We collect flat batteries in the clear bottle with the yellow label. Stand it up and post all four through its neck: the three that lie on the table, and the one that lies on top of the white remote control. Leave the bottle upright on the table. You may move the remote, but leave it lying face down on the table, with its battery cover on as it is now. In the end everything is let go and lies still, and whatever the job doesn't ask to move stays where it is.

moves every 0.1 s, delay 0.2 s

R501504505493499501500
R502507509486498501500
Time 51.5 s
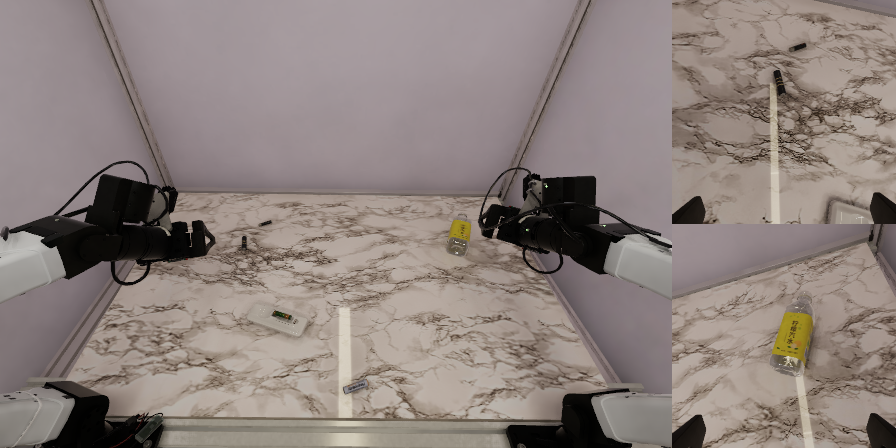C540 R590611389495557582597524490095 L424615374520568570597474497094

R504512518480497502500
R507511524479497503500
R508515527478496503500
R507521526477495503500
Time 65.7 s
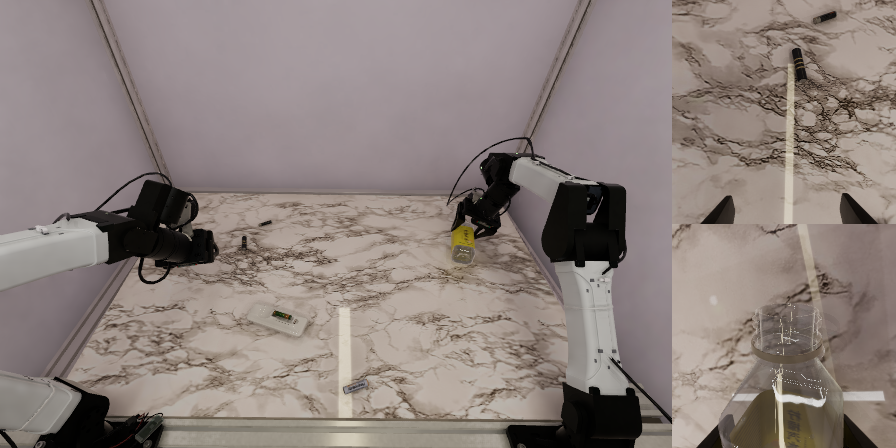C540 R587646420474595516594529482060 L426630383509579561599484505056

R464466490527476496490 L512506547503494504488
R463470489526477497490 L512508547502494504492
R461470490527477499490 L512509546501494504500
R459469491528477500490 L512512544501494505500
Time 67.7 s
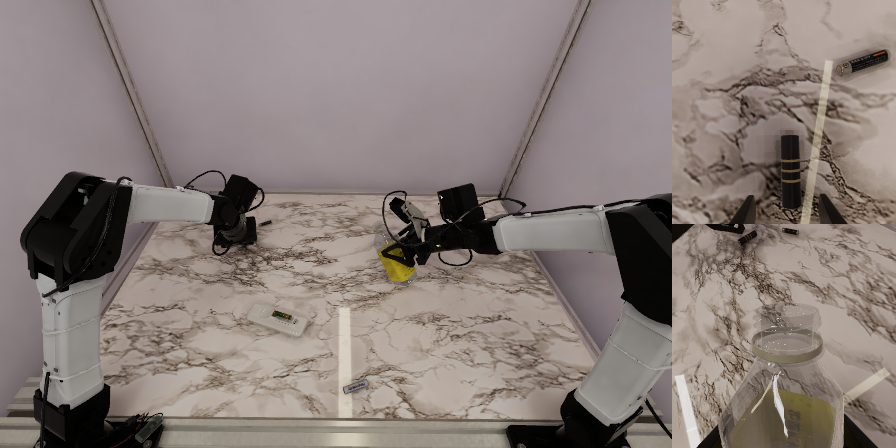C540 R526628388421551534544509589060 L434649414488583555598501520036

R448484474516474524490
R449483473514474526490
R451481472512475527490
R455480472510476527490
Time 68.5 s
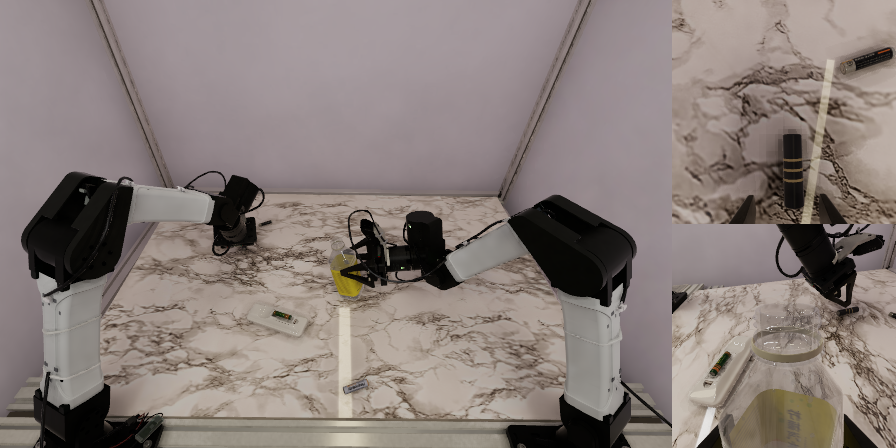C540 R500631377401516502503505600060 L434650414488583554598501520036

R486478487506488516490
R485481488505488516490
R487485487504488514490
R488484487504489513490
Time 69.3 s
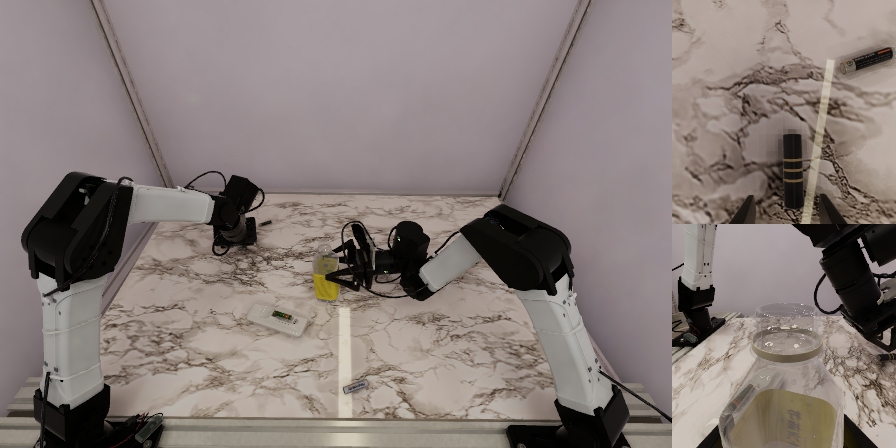C540 R492631373401498486486503599060 L434650414488583554598501520036

R497489493504497506490
R498488494503498505490
R498488495503498505490
R498488495503498505490
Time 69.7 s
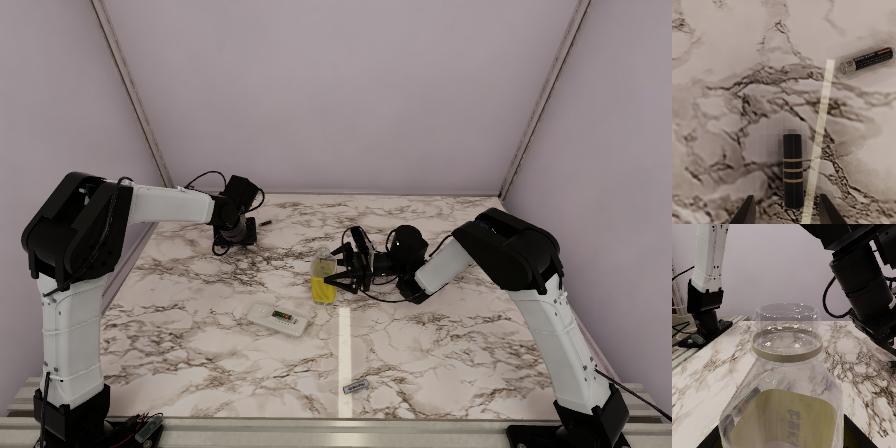C540 R491631372402496483483503598060 L434650414488583554598501520036

R498489496503499505490
R498491496503499504490
R499494497502499503490
R500496499
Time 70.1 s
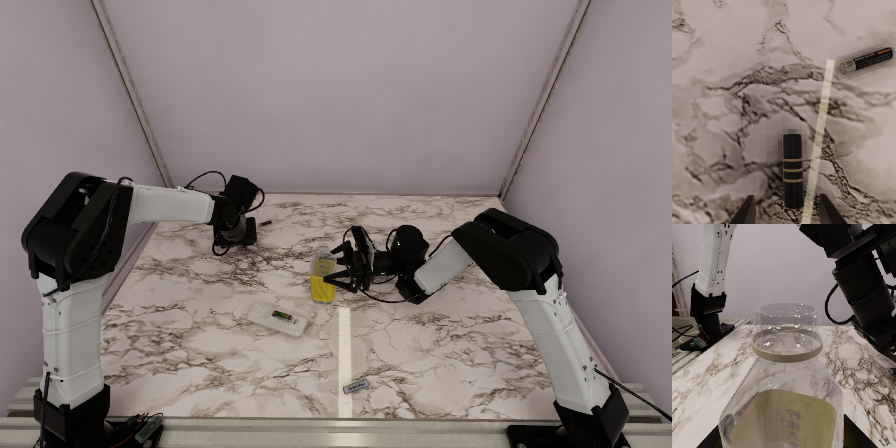C540 R491629371402493482482501598060 L434650414488583554598501520036

hold
hold
hold
hold
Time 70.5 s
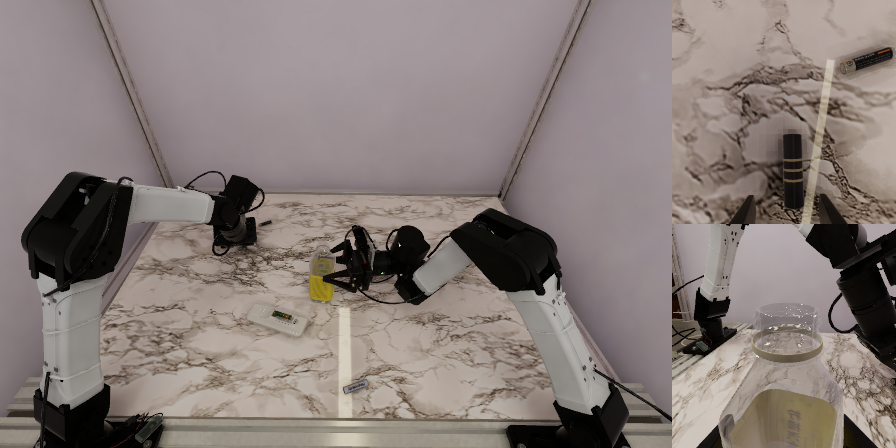C540 R491628370402491481481499598060 L434650414488583554598501520036

hold
R500502501
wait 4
R500505501 L502504502
R500509501 L503508504
R500509501 L503508504
R500508501 L502512503500500500493
R501504501 L502512501500500500493
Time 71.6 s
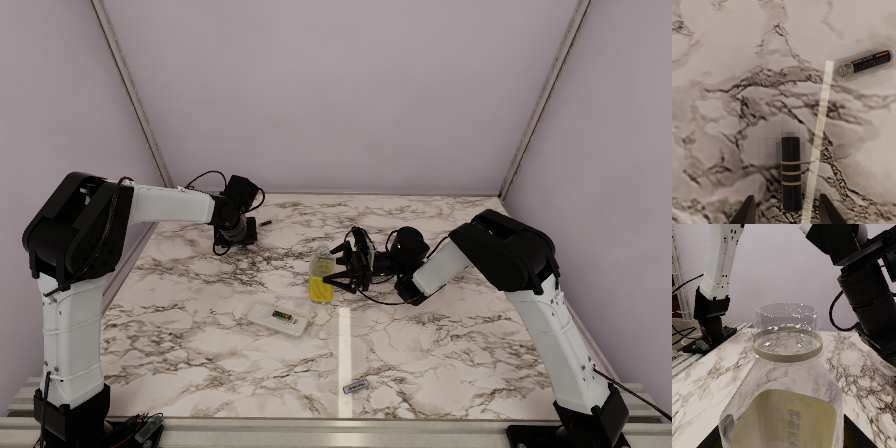C540 R491630370402492481481501598060 L434650415488583555598501520036

R501501501 L502512501500500499495
R501500500 L501512499
L500515498
L500516496
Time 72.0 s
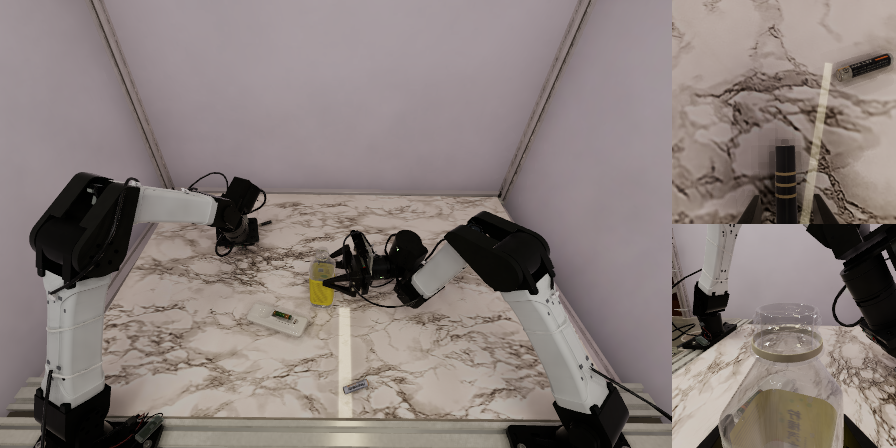C540 R491632370402493481481501598060 L435651416489582556598500520029

L499517495
L498515494
L498514493497500501500
L497514492497500501500
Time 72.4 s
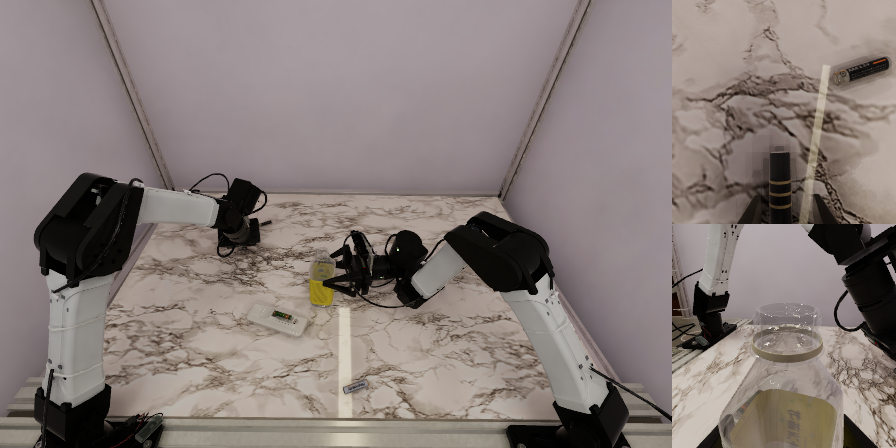C540 R491632370402492481481501598060 L435652417489581557598499520029

L497514492496500501500
L497514492496500501500
L497513492496500501500
L498509493
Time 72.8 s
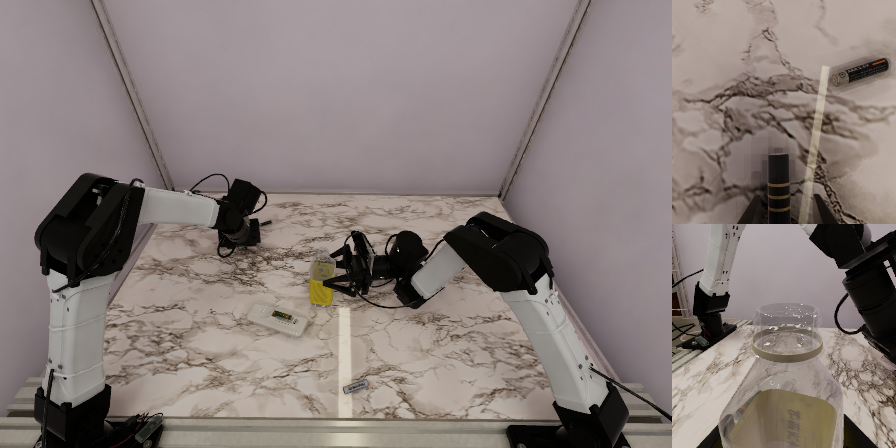C540 R491632370402492481481500598060 L435654417489582557598499520029

L499504496
hold
hold
hold
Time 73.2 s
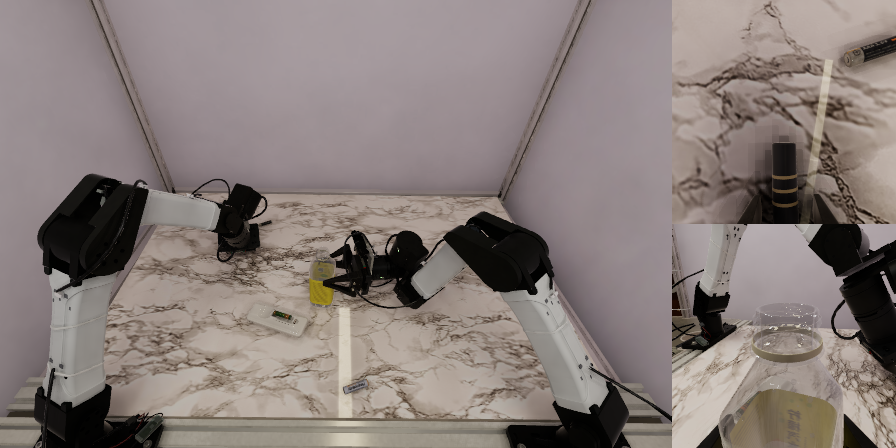C540 R491632370402492481481500598060 L435656415489583555598500520029

R500501500500501499519 L500499500500500500471
R500501500500501499519 L500499500500500500471
R500501500500501499517 L500499500500500500484
L500499500500500500487
L500499500500500500487
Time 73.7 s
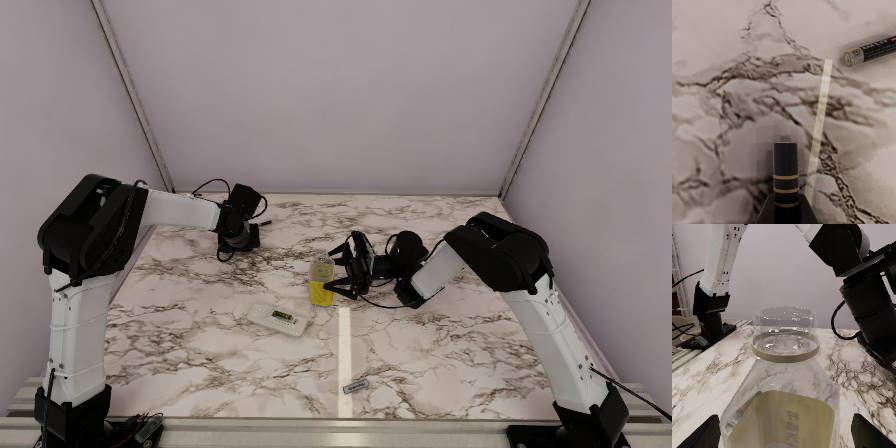C540 R491632370402492481481499598078 L435656415489583555598500520014

L500499500500500500487
hold
R506498501 L500493499
R512495502 L501486499
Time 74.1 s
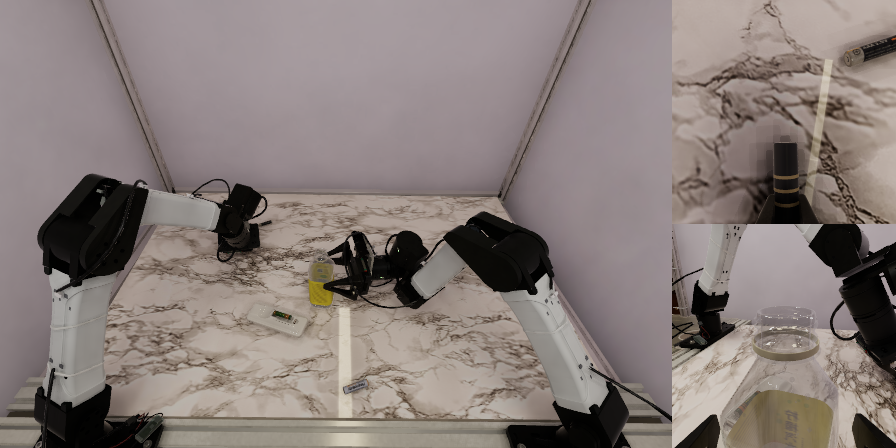C540 R491632370402492481481498598078 L435656415489583555598500520014

R521488504 L505476495497497496490
R529480506 L509465492494495491490
R533478499502498500500 L515455488491492485490
R534478488503497499500 L521447487490490480490
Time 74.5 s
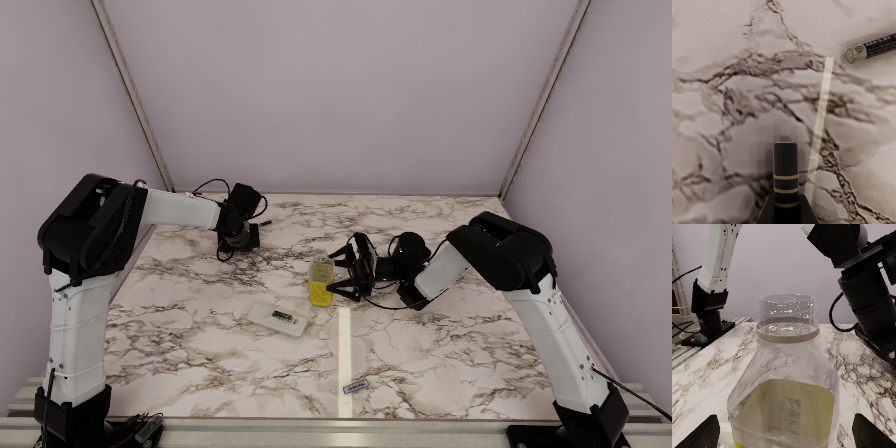C540 R495632371402493483483501599078 L435655414489586551598500522014

R528485472508494493500 L524444482489489478490
R522492463512493487500 L526444478487489477490
R517501459514493481492 L527448473485489478490
R514510458514494477492 L528451470484489478490
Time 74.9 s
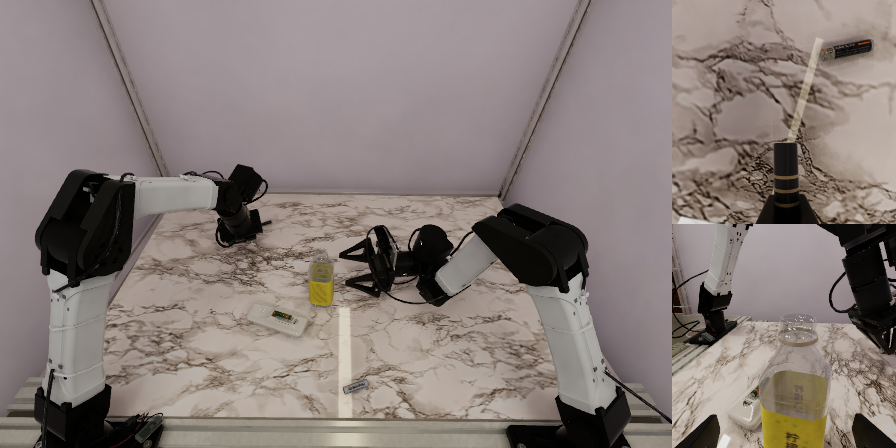C540 R504626367401499483483497599078 L441644412500591541594486532014

R513524456510494473485 L530454468482490478490
R512536453507495470491 L532458465481490479490
R512542451504496468486 L534460465480491479490
R514541451503497468491 L535466464478492480490
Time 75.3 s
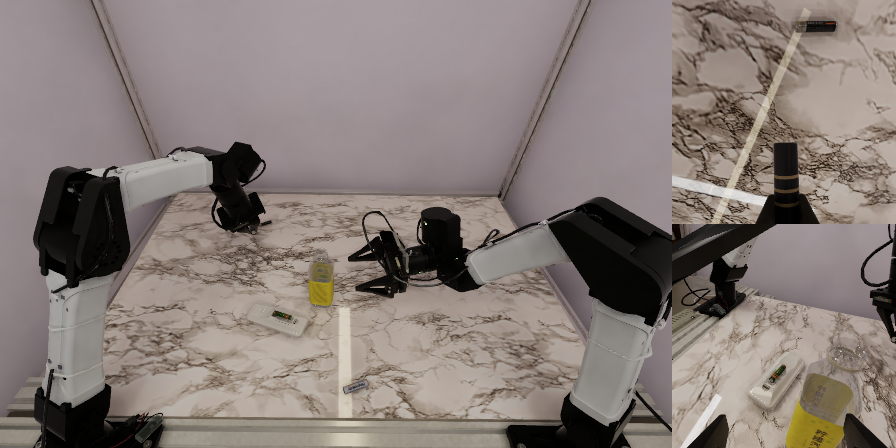C540 R507622358403520483479482596063 L448632406514595528585474545014

R515537452502497468485 L535472463476492481490
R515534454502498468490 L535477463475492481490
R515532456501498468485 L536479461474492482490
R514532457501499469491 L537476461474492482490
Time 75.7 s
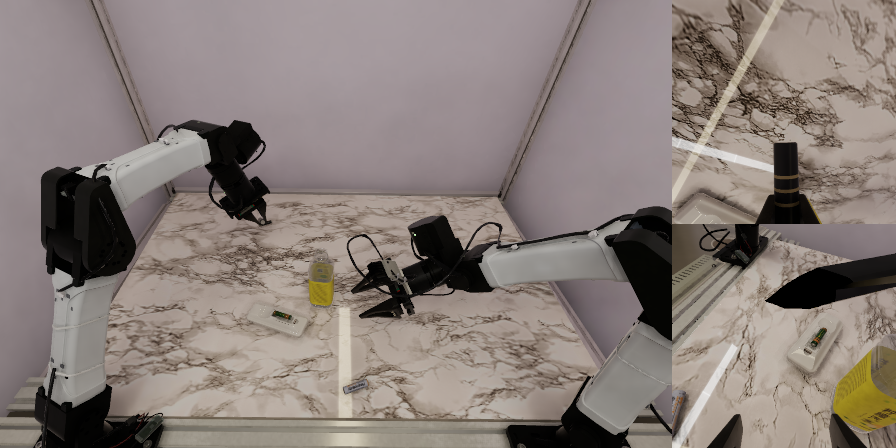C540 R510630344414547483472483595046 L457621400530594515575467557014

R513531460501499469494 L538473462474492482490
R512528463501500470500 L538473462473492482490
R510527467501500470500 L538475460472492483490
R508525472501501471500 L538475460472492483490
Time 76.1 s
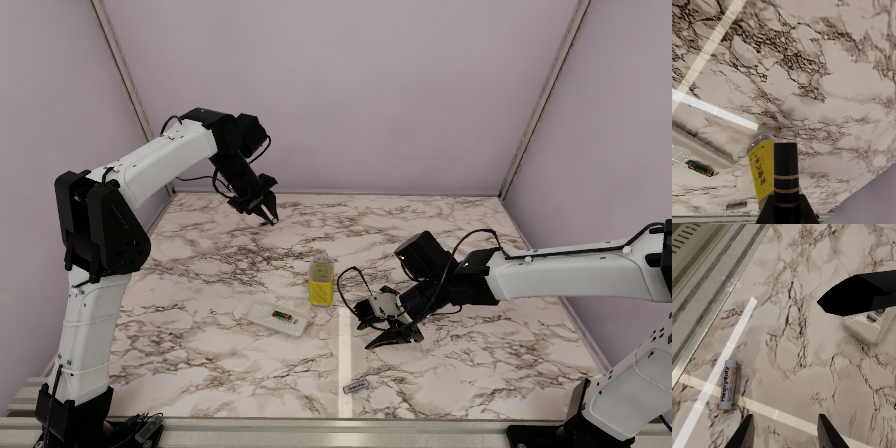C540 R513640330433572482465490593037 L466614392544590500564468570014

R505523481500502475500 L539475460472492483490
R505526488498503478500 L539474462472492484490
R505522494497503483500 L530479471479494487490
R503513497497503490500 L529482474480495488490
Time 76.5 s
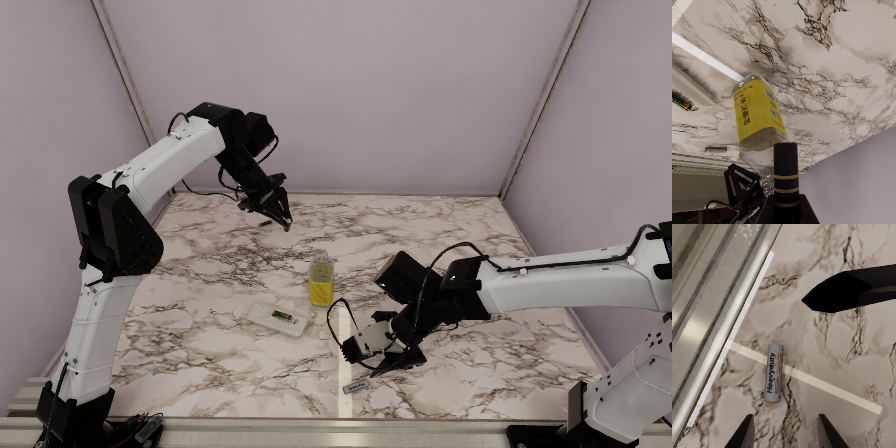C540 R515646323452586484460494591037 L476609383556581485554478581014

R499504498497503495500 L526485476482495489490
R496500498497502498500 L525486477482495490490
R494499497496502499500 L522487480485496491490
R493499497496501500500 L521484482488496490490
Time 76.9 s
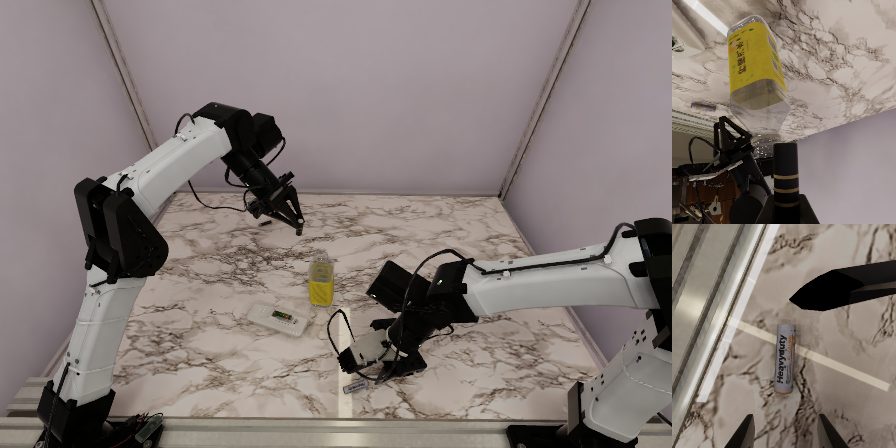C540 R517649323460590486461497592037 L482607378563574476547488587014

R494499497496501500500 L518484485489496490490
R497501496496501500500 L516483485489497490490
R498501495497500500500 L516476486492497489490
R498500496 L515474485493497488490
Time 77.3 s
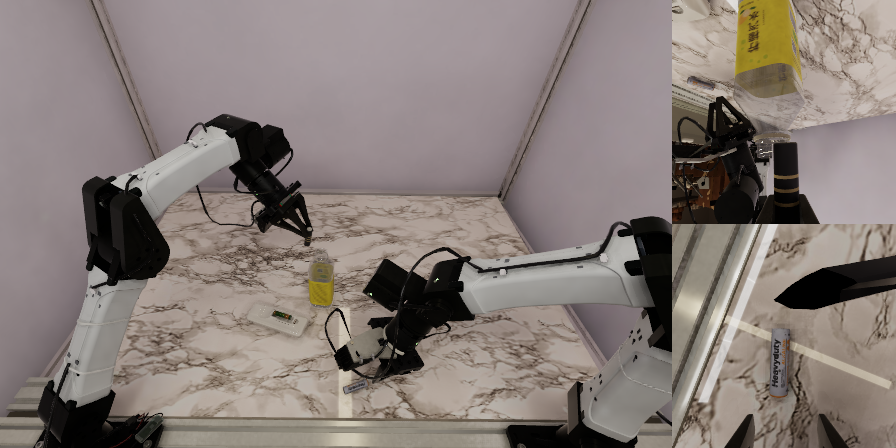C540 R516649323460591485463499593037 L486609375566569470542499591014

R499499497 L514478485494498489490
L514479486495499490490
L512477489498500490490
L509478490499501491490
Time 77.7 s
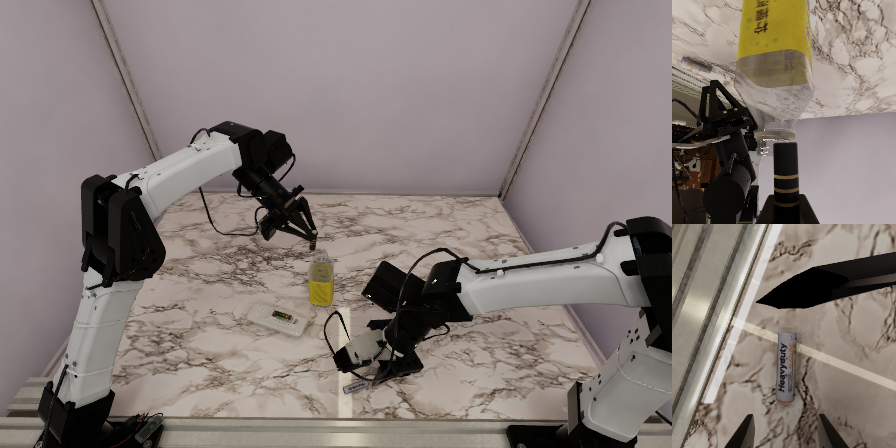C540 R516649322460590483462501593037 L489609373570564468538504592014

L506478490500501492490
L505476490500501493490
L504476489500502493490
L504476489501502493490
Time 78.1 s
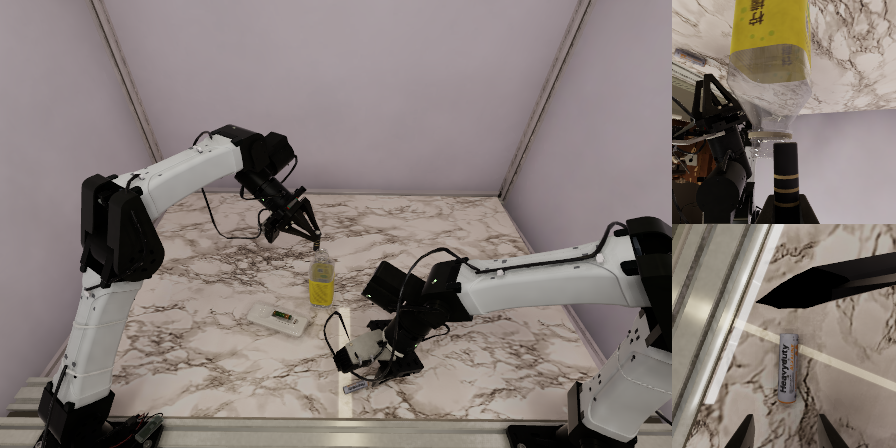C540 R516649322460590483462501593037 L490610374572562468537505593014

L504478490501502494490
L503484492501502495490
L502493496
L501503500
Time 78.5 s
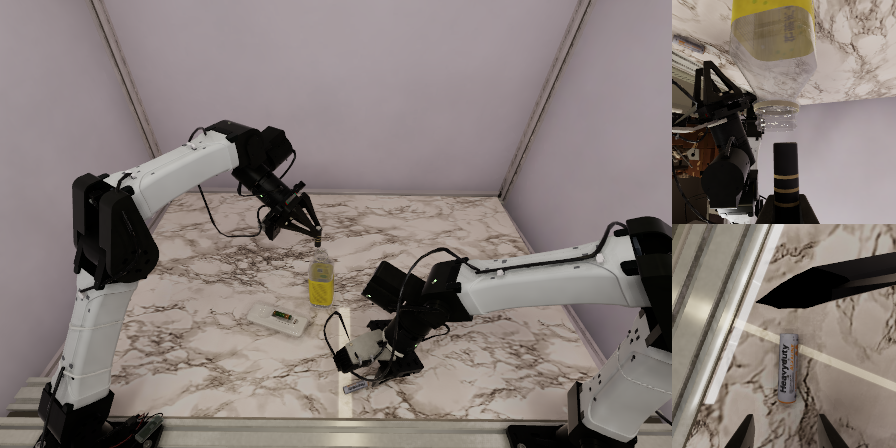C540 R516649322460590483462501593037 L491603371575558468539501592014

L500508503
L499508503
L499508503
L499508503
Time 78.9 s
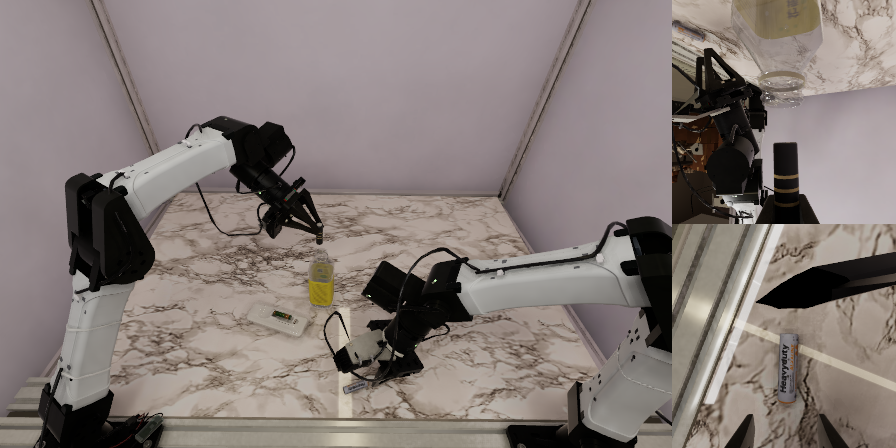C540 R516649322460590483462501593037 L491602370575557467539501592014

L499507503
L499506503
L500506503
L500506503
L500506502
L500504502
L500502502
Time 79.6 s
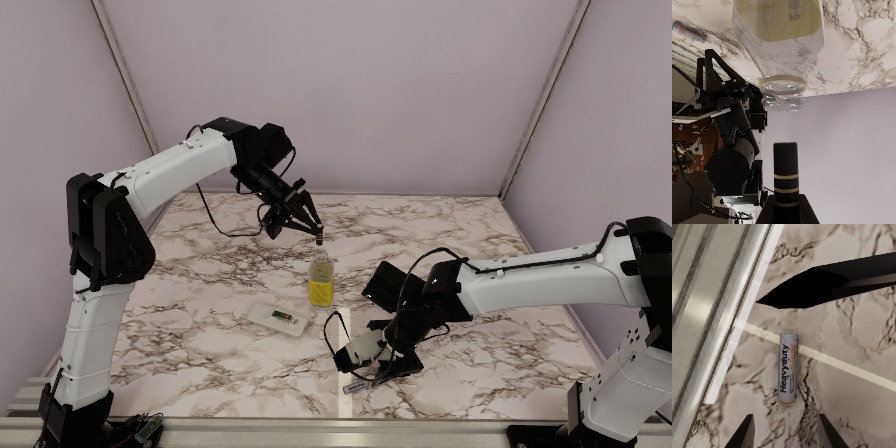C540 R516649322460590483462501593037 L492603370575557467539502592014

hold
hold
hold
hold
